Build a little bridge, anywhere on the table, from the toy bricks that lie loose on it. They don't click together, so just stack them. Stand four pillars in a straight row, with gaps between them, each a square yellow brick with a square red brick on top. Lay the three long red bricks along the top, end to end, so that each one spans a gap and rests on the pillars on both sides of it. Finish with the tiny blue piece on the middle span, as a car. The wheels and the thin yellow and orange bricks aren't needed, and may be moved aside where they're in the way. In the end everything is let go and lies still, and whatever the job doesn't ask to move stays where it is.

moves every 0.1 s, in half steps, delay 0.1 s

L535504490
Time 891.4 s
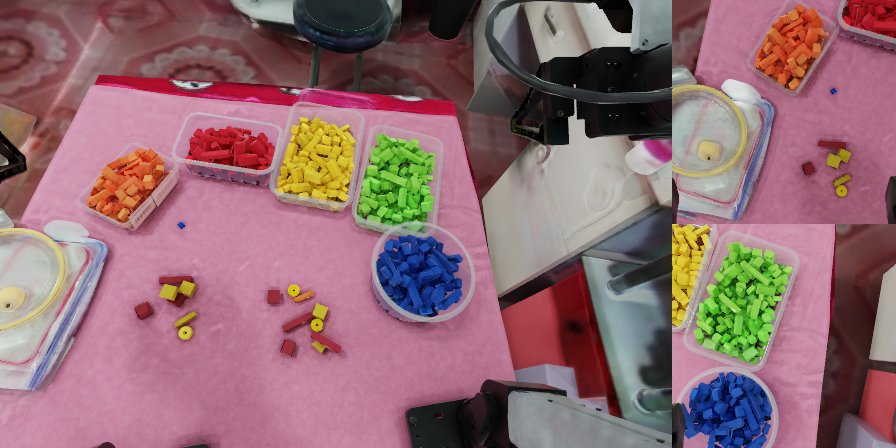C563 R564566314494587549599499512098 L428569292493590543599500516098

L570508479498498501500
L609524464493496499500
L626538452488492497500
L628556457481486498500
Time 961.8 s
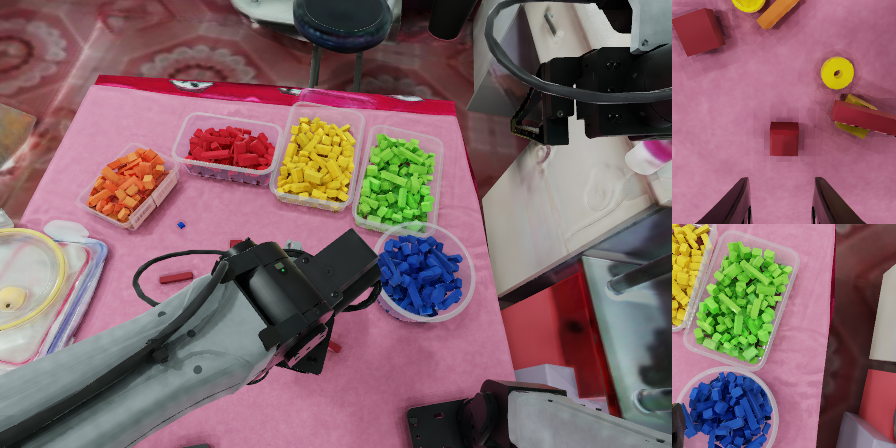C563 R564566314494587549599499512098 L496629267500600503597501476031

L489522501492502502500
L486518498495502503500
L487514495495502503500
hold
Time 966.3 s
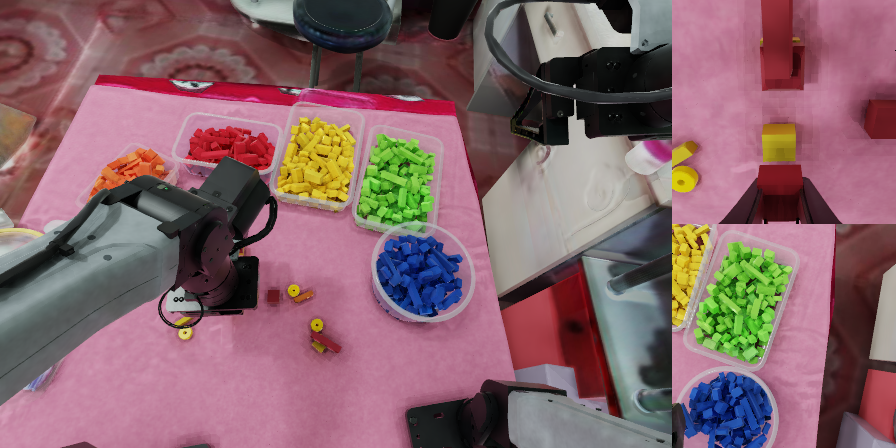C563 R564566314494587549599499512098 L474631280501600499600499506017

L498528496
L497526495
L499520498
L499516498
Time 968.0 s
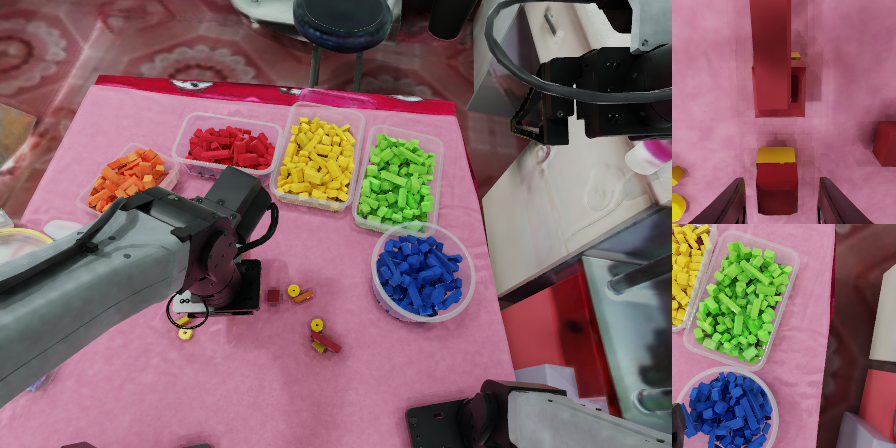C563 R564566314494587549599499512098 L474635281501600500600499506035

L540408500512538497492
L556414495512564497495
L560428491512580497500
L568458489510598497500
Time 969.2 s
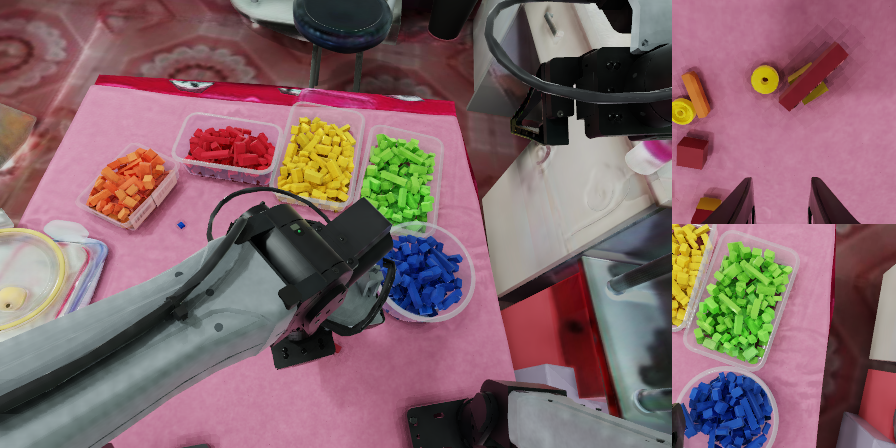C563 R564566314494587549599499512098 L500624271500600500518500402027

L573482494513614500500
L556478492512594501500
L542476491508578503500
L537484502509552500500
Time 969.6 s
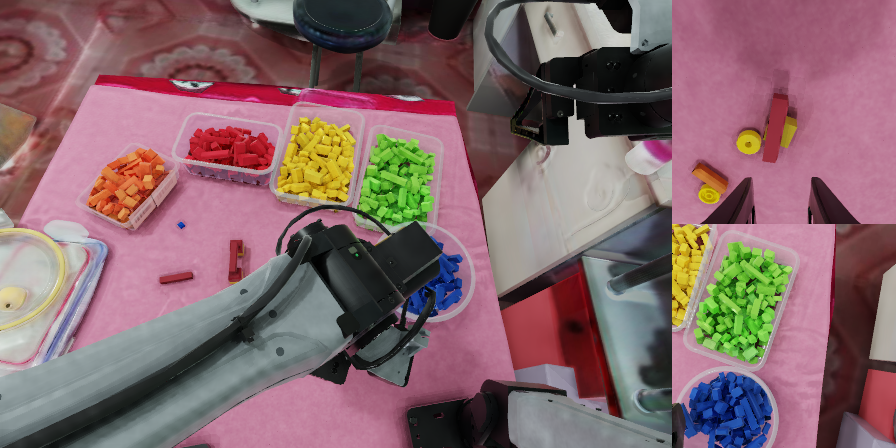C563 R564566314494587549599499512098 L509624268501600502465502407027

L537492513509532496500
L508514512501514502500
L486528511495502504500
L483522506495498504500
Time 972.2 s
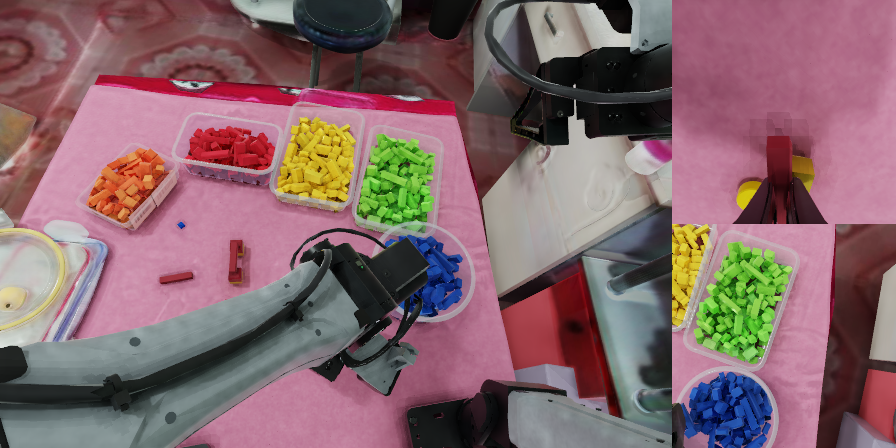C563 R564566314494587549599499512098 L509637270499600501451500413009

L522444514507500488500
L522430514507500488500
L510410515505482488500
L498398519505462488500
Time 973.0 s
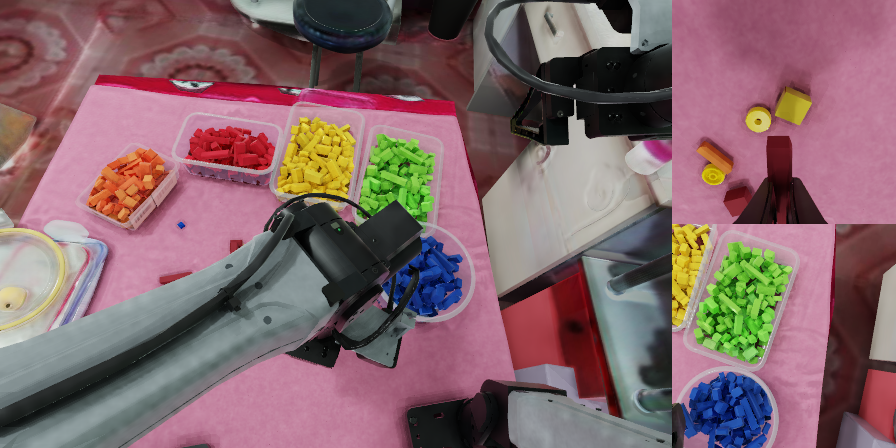C563 R564566314494587549599499512098 L504623273499600501479501402009

L435484536505372493500
L428490531502364495500
L430486534505360493500
L431486536505358493500
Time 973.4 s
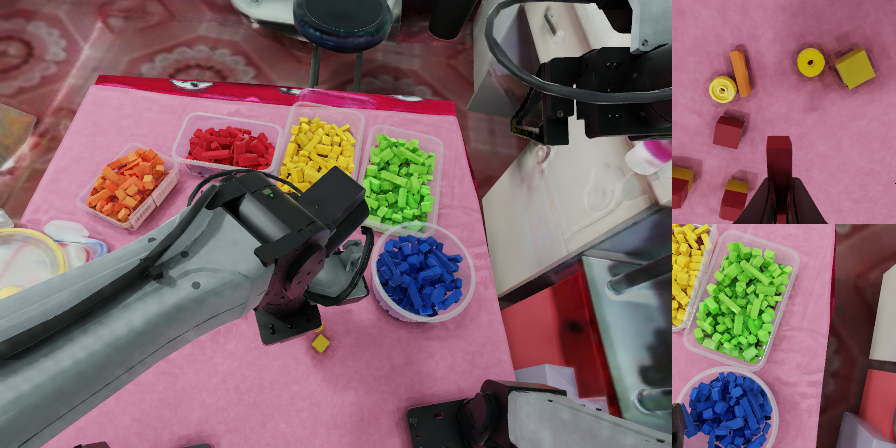C563 R564566314494587549599499512098 L493623278500600501540501408009

L433484537507362492500
L435486536507366492500
L447486528505378491500
L456486524502386490500
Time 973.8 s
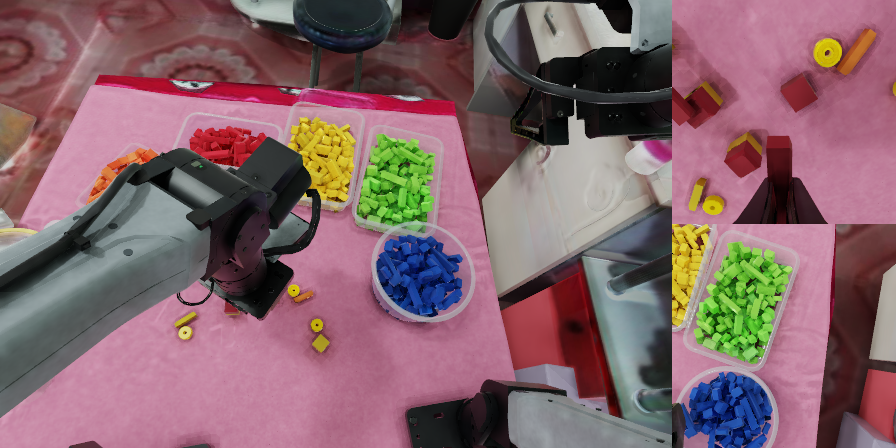C563 R564566314494587549599499512098 L482623283501600502589500455009

L467478523505406491500
L475468521505422491500
L488482526505450493500
L499496534506468495500
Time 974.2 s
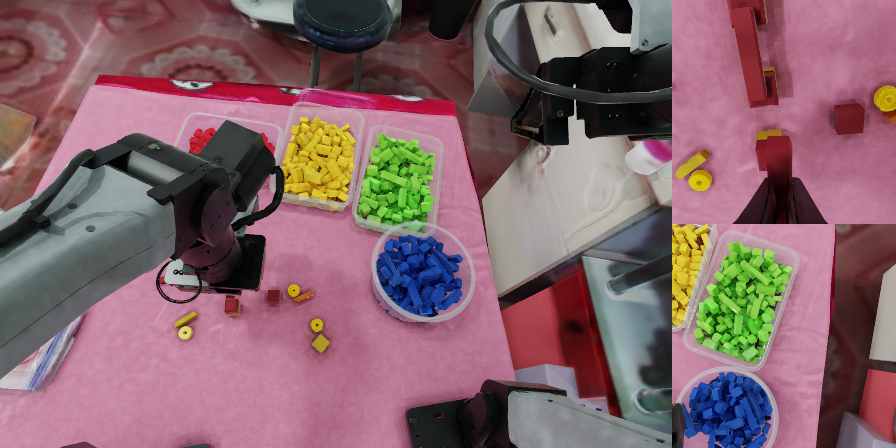C563 R564566314494587549599499512098 L476622285501600502600499499009

L498514514500488500500
L492532493491500504500
L491522486493502504500
L493514490
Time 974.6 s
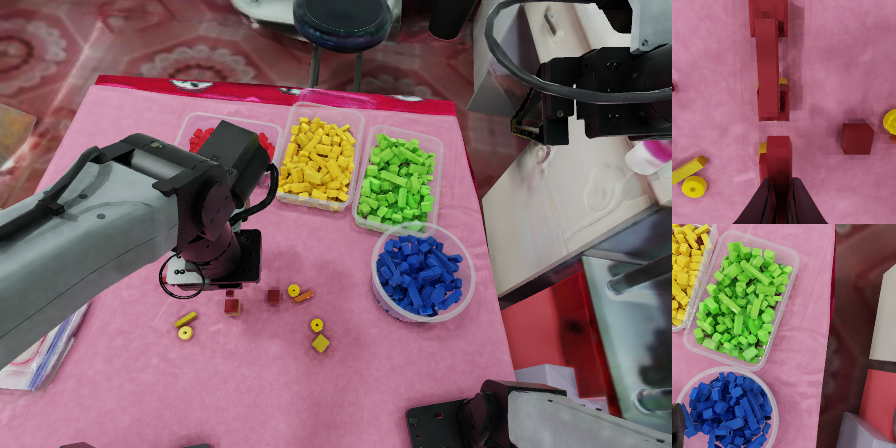C563 R564566314494587549599499512098 L475626286501600500600499506009

hold
hold
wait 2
L498510501
L496520502
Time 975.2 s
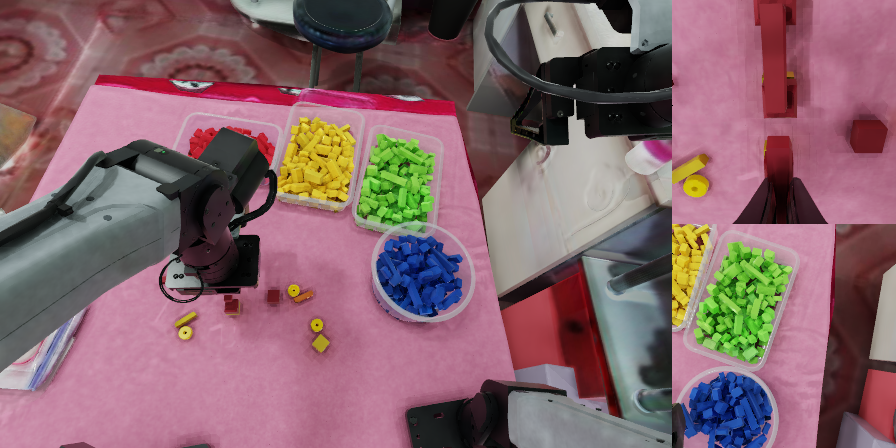C563 R564566314494587549599499512098 L474627285500600499600500506009

L497526499
L496526497
L499520498
L499516498
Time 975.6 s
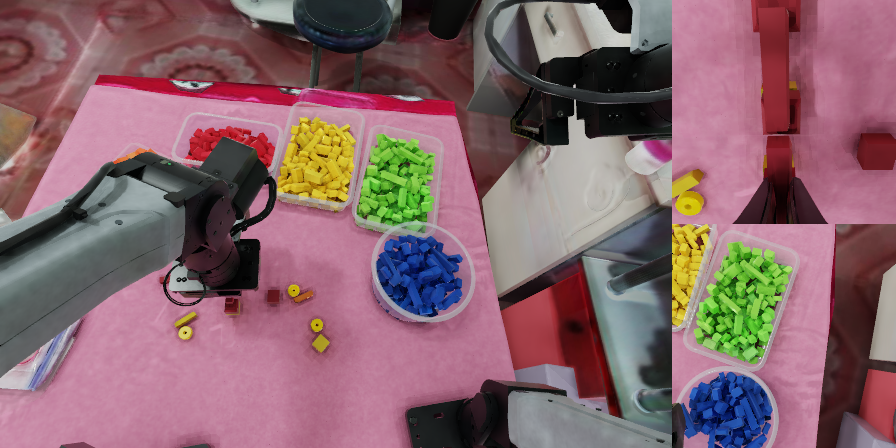C563 R564566314494587549599499512098 L474631286501600499600499506009

L499512498
L499508498
L499504498
hold
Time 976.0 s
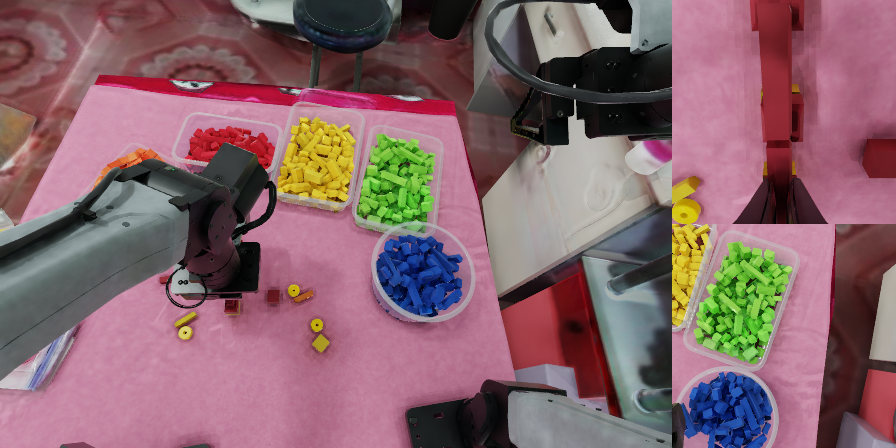C563 R564566314494587549599499512098 L474633285500600499600500506009

hold
hold
L503498501500500500519
L506492504502500499519
L539422488505484496519
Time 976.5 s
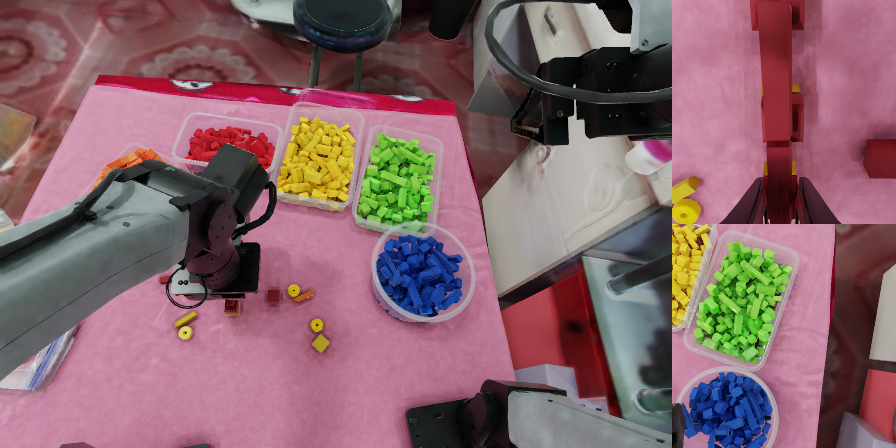C563 R564566314494587549599499512098 L474633285500600499600500506022

L569350473508466494509
L617366470514438489500
L647420473520414486500
L643476446505396488500
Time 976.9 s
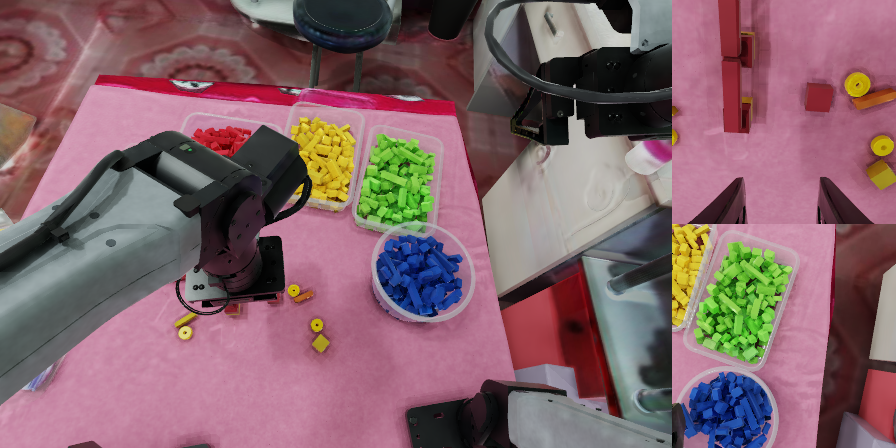C563 R564566314494587549599499512098 L485618280501600500598499518035

L637490435500386491500
L613530445503394492500
L591570453502404495500
L541574465497430504500
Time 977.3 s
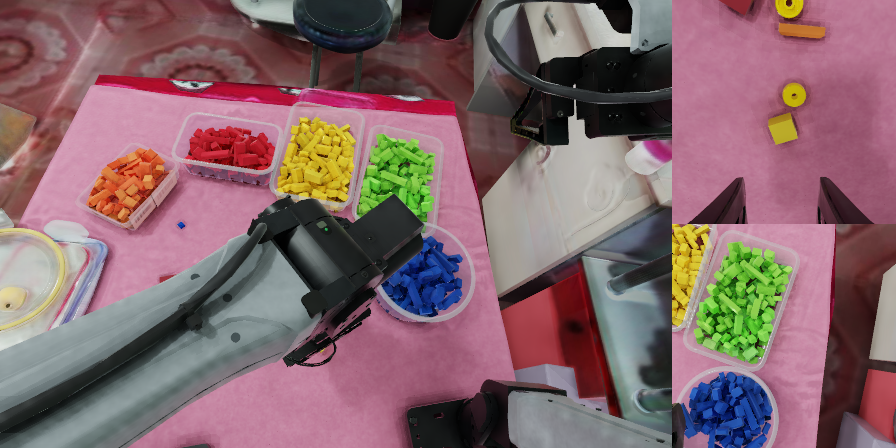C563 R564566314494587549599499512098 L508621270506600503582494557035

L502560472493454512500
L488532499496474506500
L485520514496486502500
L486514511497494504500
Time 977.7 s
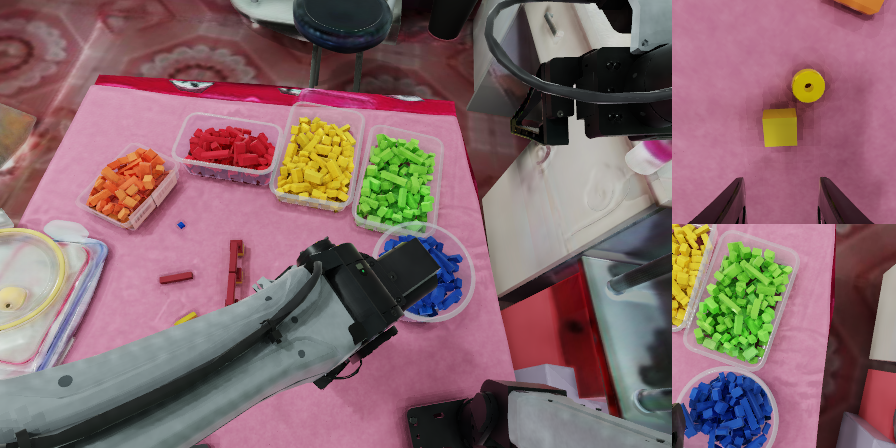C563 R564566314494587549599499512098 L510631266502600500567498574035

L490508507
hold
hold
hold
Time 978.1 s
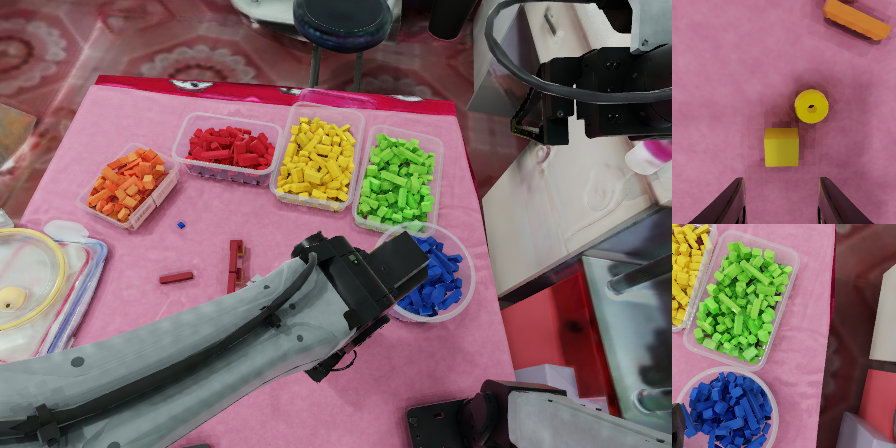C563 R564566314494587549599499512098 L509632267501600499565500576035

L500514500
L500528500
L496538497
L496538495
L496530497
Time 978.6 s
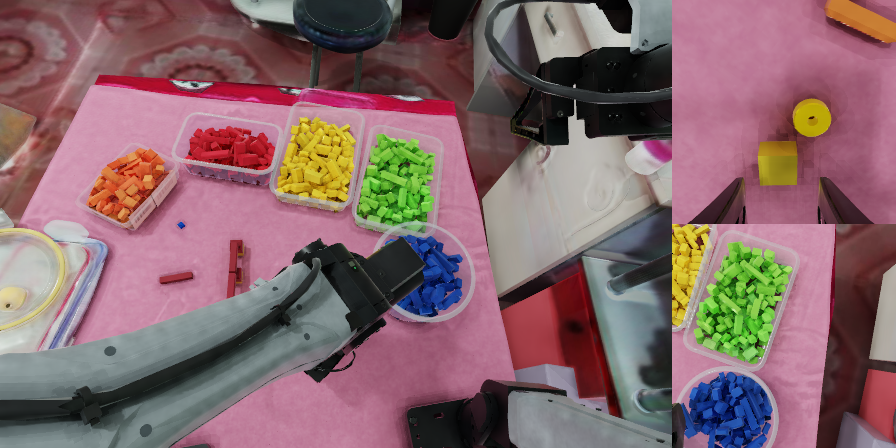C563 R564566314494587549599499512098 L509636268501600500565499576035

L499524498
L499518498
L499512498
L498506496
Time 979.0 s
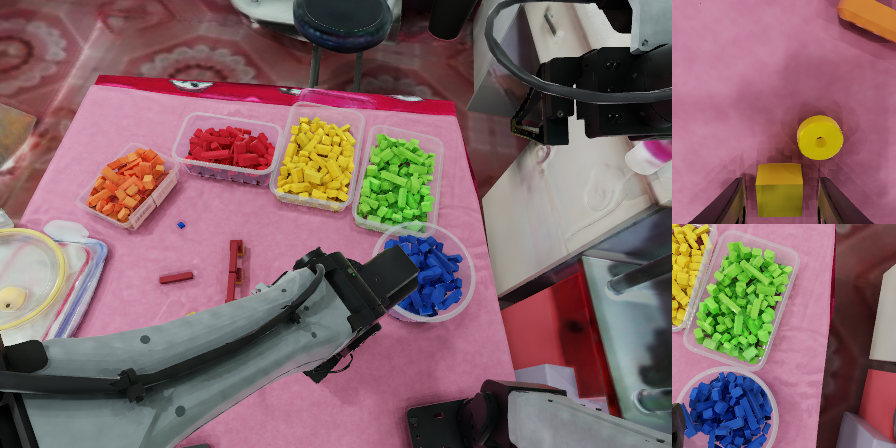C563 R564566314494587549599499512098 L509641268501600499565500576035

L499504498
hold
hold
hold
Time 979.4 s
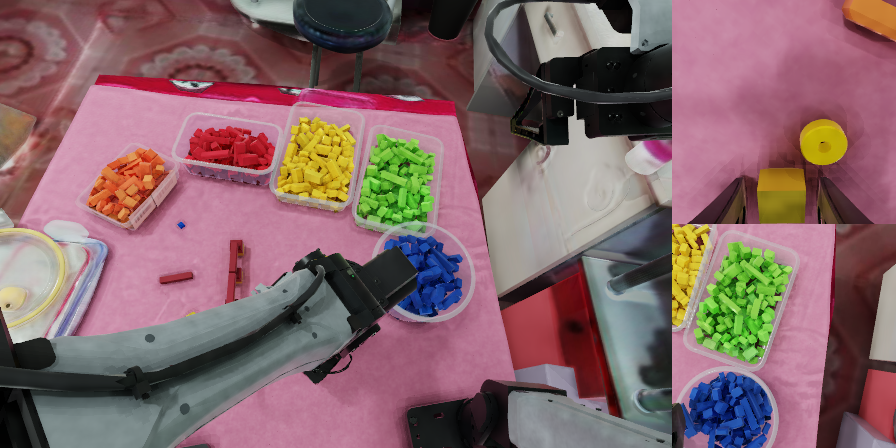C563 R564566314494587549599499512098 L509641267501600499565500576035

L502496499499500498477
L504490503501500497477
L514472511505500493489
L525456519508500489495
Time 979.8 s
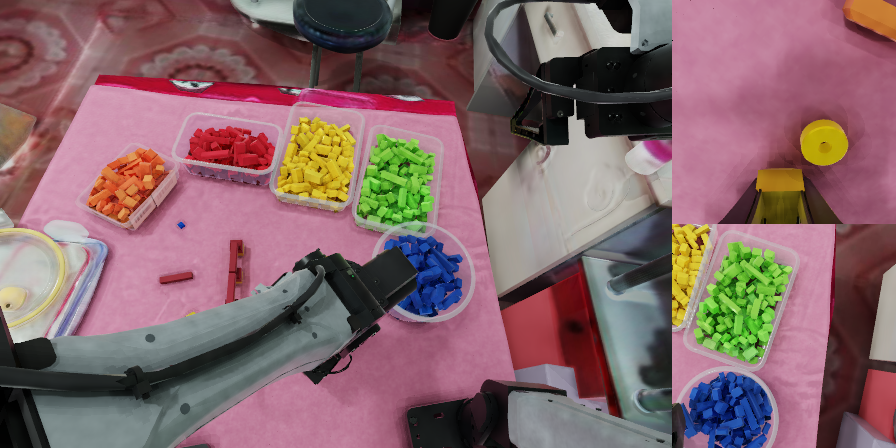C563 R564566314494587549599499512098 L508641267501600499565500576018

L524442517508500489495
L525430519509500487495
L469420509509524496505
L416416501508550503500
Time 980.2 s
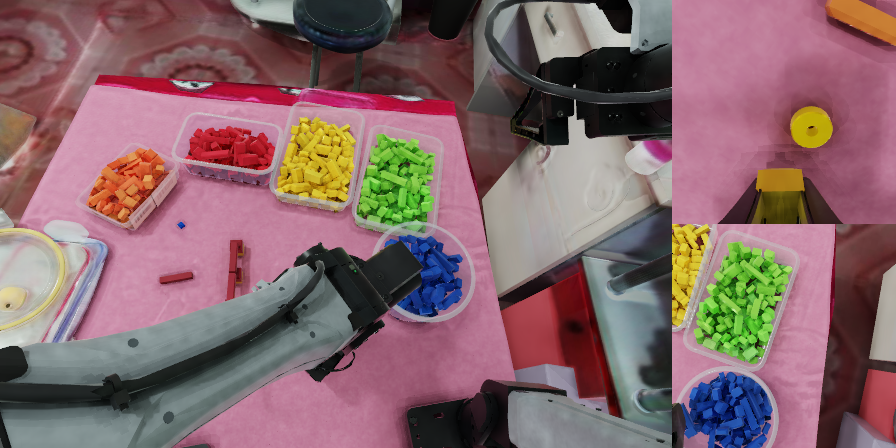C563 R564566314494587549599499512098 L508637268501600500566500575018

L376434510513586500500
L356466515516614501500
L364498513516620506500
L380514510514618511500
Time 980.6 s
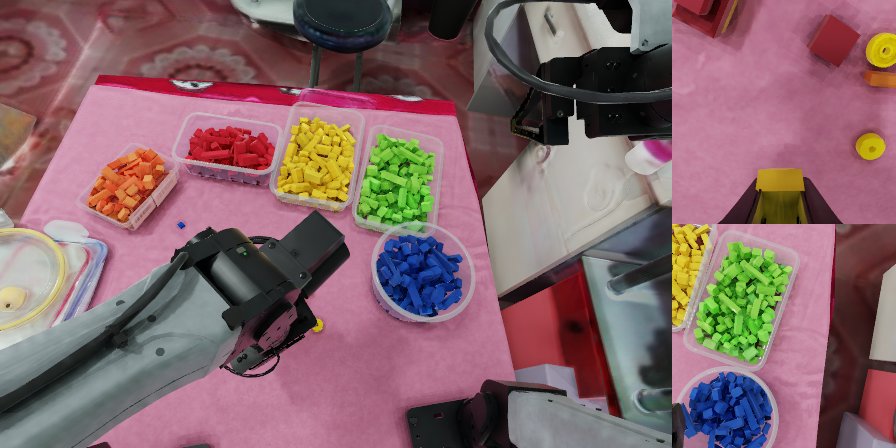C563 R564566314494587549599499512098 L488629268503600502587496549017

L428526502504588509500
L465530497496558506500
L488524497495534504500
L491520495495518503500
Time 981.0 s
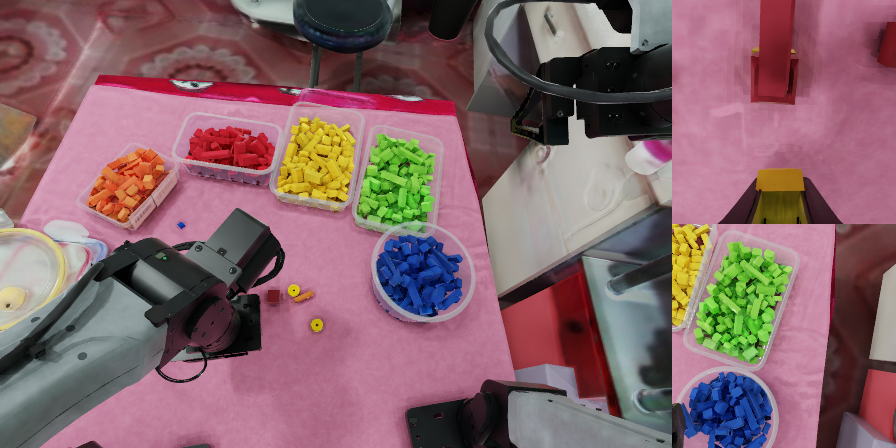C563 R564566314494587549599499512098 L476634268501600501599499512017

L496508500498508501500
hold
hold
L500498504
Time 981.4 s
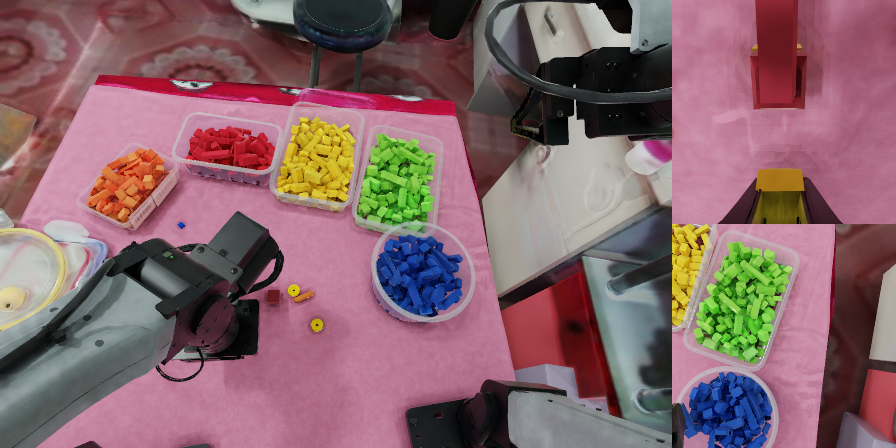C563 R564566314494587549599499512098 L475636267500600498600500506017

L500498504
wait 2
L499506503
L499514503500500500500
L497520499
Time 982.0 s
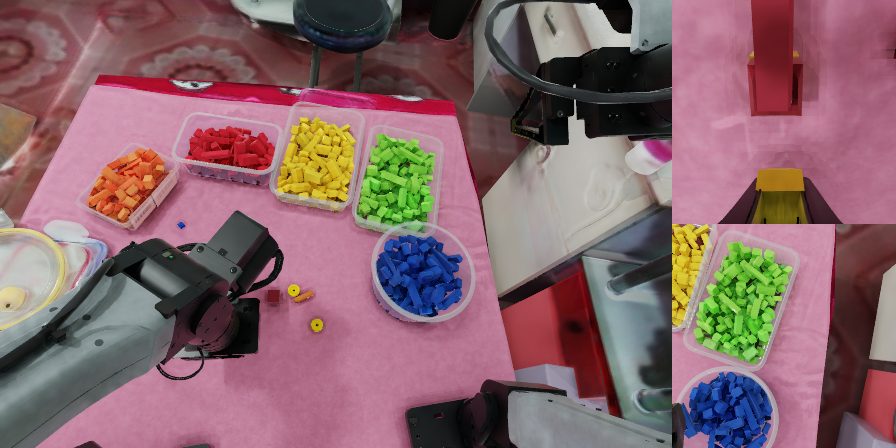C563 R564566314494587549599499512098 L475636268501600499600500506018

L496524497
L497520499
L496516497
L499510498
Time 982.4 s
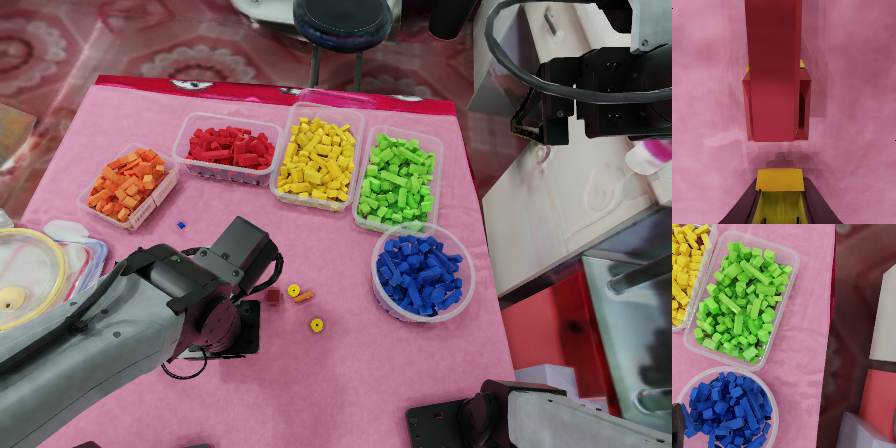C563 R564566314494587549599499512098 L475640268500600499600500506018

L499508498
L499504498
hold
hold
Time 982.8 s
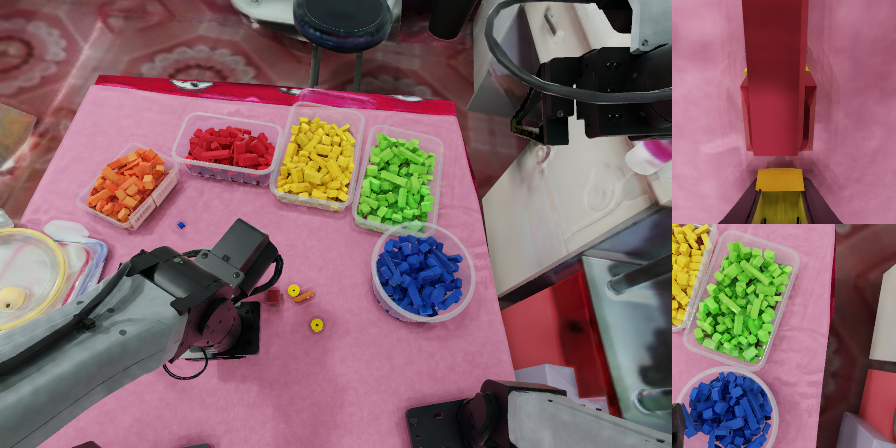C563 R564566314494587549599499512098 L475641268500600499600500506018

hold
L501496502500500500519
L502492504502500499519
L510476515505500496511
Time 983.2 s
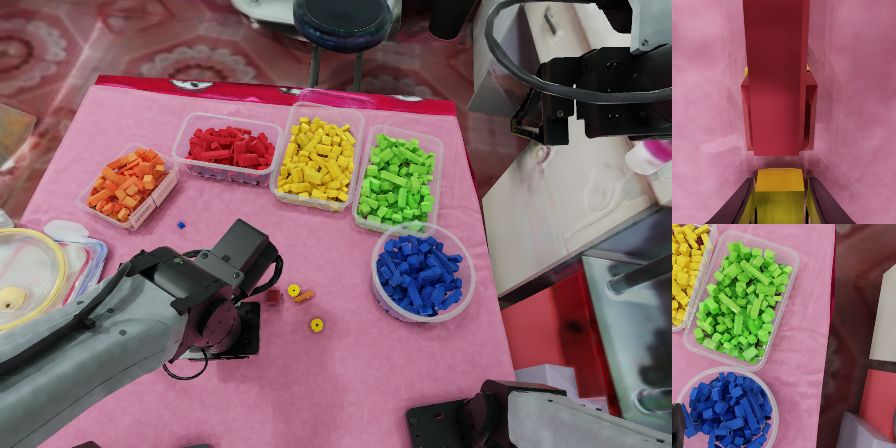C563 R564566314494587549599499512098 L475641268500600499600500506030

L516460528510500493500
L516448528512500492500
L516438528512500492500
L533418526506502495495
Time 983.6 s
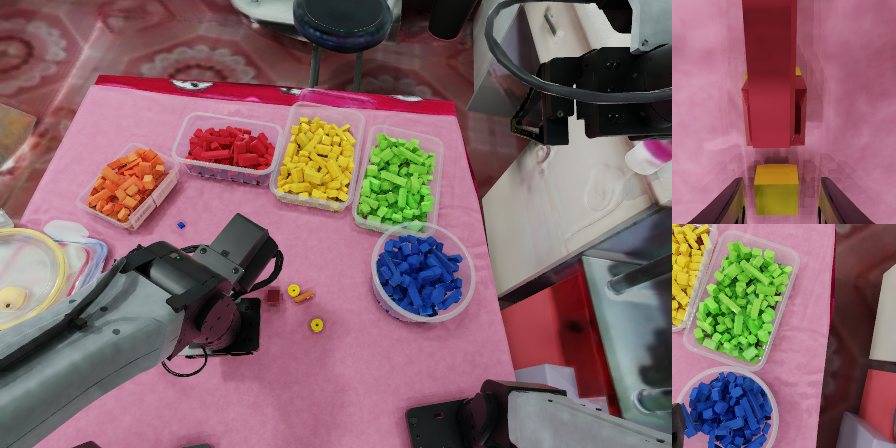C563 R564566314494587549599499512098 L475638269501600500600499506036

L552398530501502497495
L580420563511502495500
L595456589517500494500
L583482580512498497500
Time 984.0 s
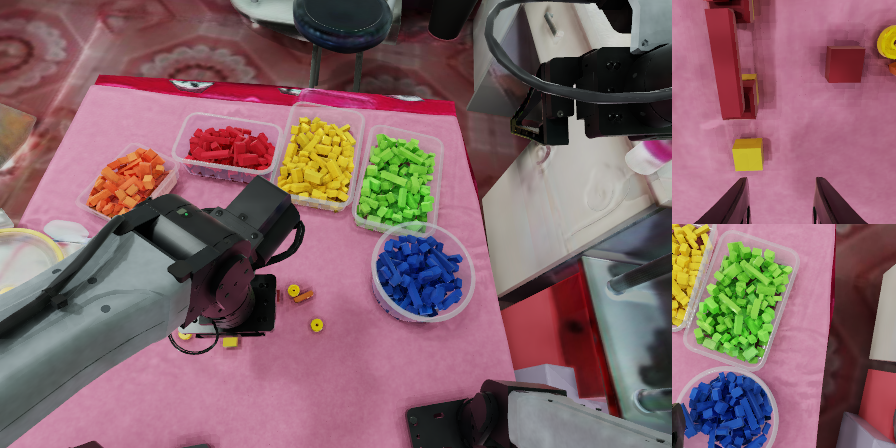C563 R564566314494587549599499512098 L482627275501600500600499504032

L575480568510498497500
L553484550510498497500
L535492536510498497500
L503514514501498502500
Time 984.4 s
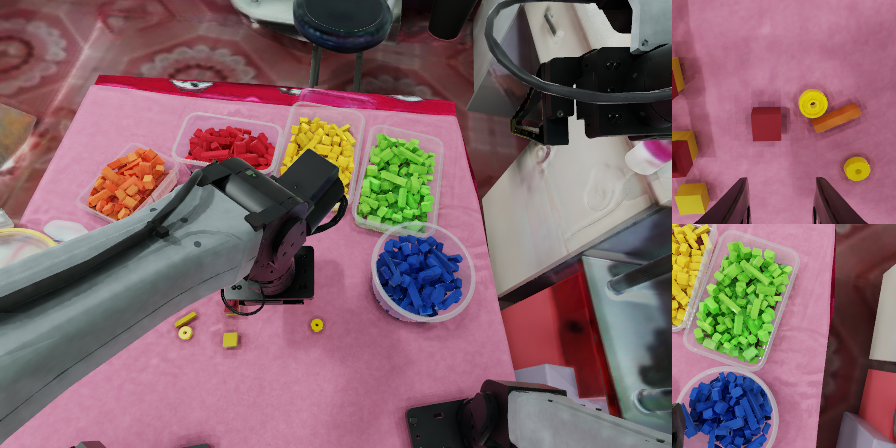C563 R564566314494587549599499512098 L491627284502600501600498503032

L479528502493498504500
L479522499493500504500
L485516496495500503500
L499504498
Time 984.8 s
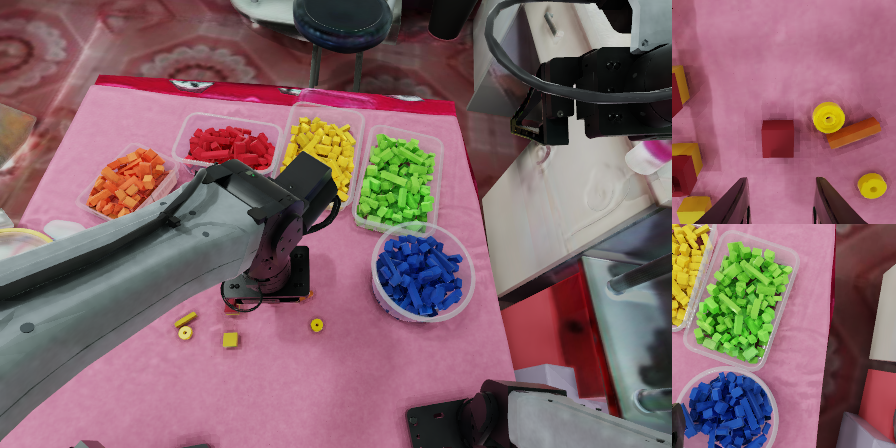C563 R564566314494587549599499512098 L489631284500600499600500505032

hold
hold
L500512500
L498524501
L497530499
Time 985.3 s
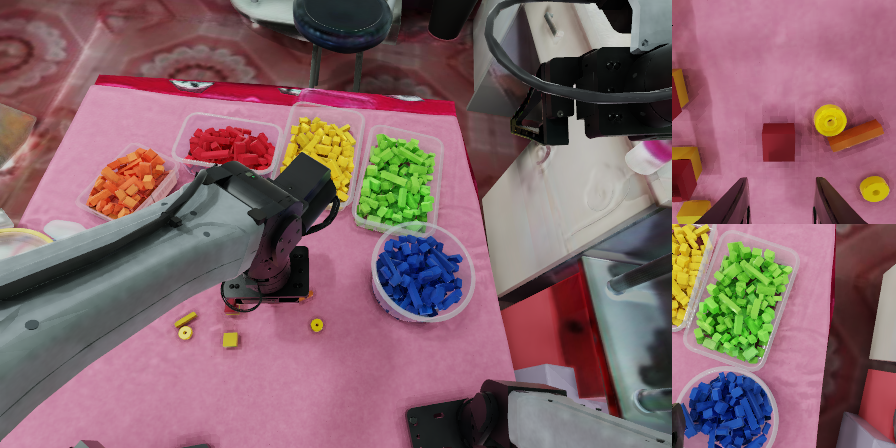C563 R564566314494587549599499512098 L489632284501600500600499504032

L496530497
L496526497
L497526499
L497524499
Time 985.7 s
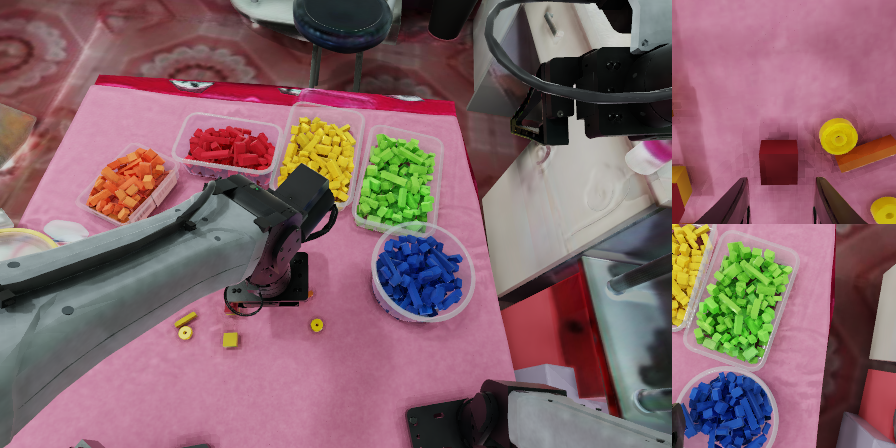C563 R564566314494587549599499512098 L489636284501600499600499504031

L497522499
L497516499
L499512498
L499508498
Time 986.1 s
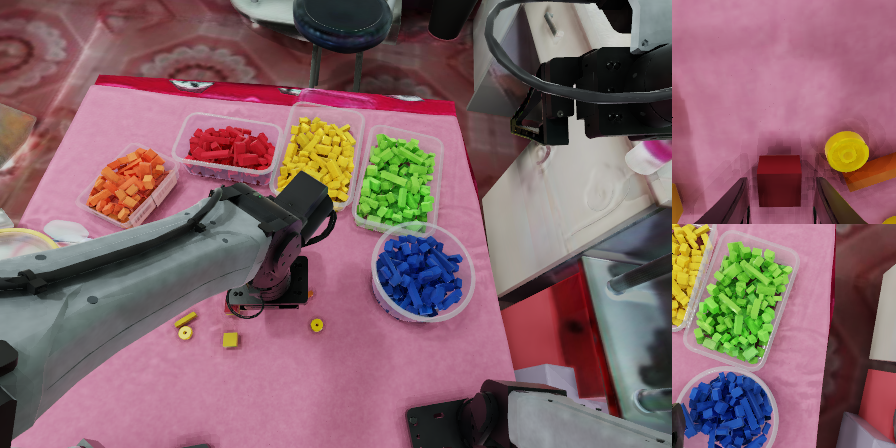C563 R564566314494587549599499512098 L489640284500600499600500504031

L499504498
hold
hold
L501498502500500500480
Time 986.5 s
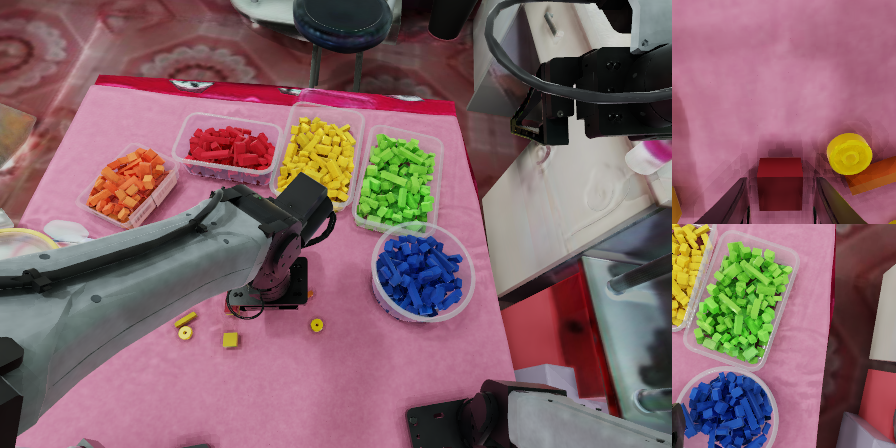C563 R564566314494587549599499512098 L489640284500600499600500504031

L502492504502500499480
L510476515507500496491
L517458525512500492495
L516446523512500492495
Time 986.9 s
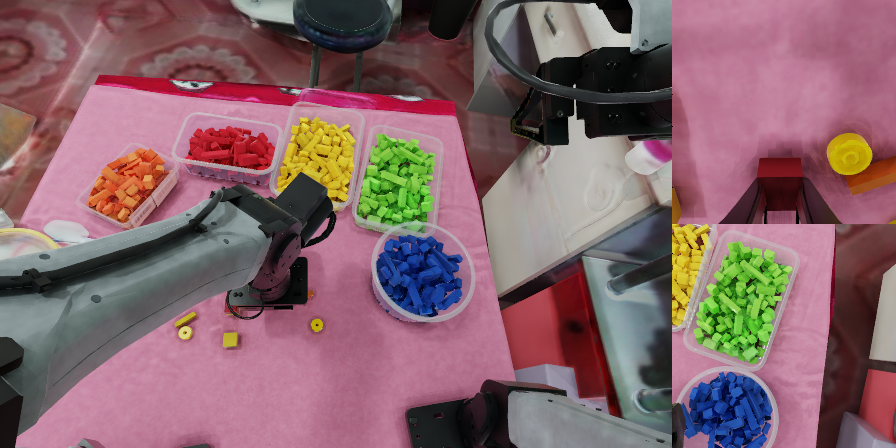C563 R564566314494587549599499512098 L489640284500600499600500504017

L516432523512500492495
L496400497510500493505
L477376471510498493500
L456408446510498493500
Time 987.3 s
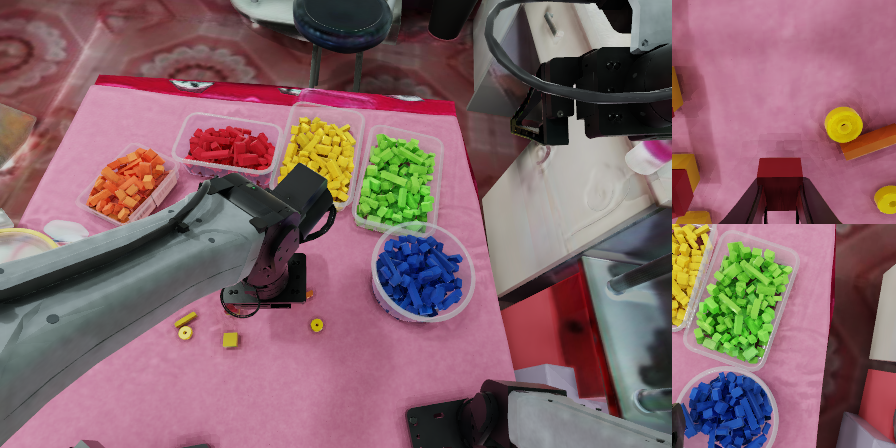C563 R564566314494587549599499512098 L487632282500600498600500504017

L444454431511496495500
L440496422
L448506430500498500500
L470514466500498500500
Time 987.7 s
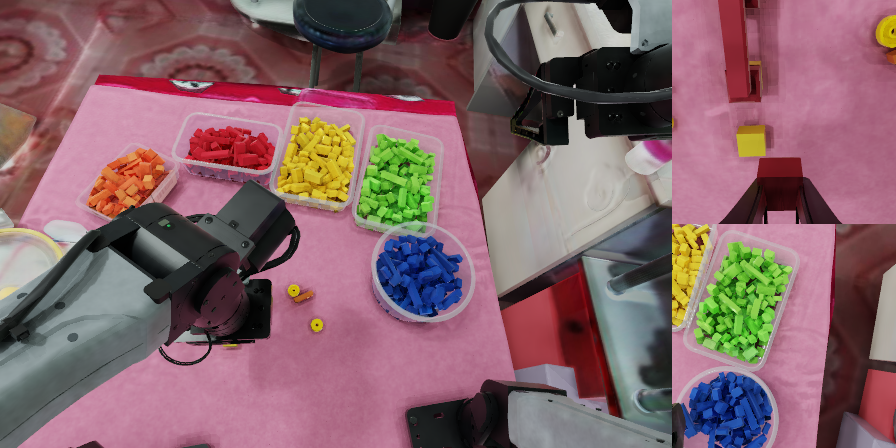C563 R564566314494587549599499512098 L479625270502600501600498505017

L485522492498498501500
L491526500495500503500
L494522501495500503500
L495510498
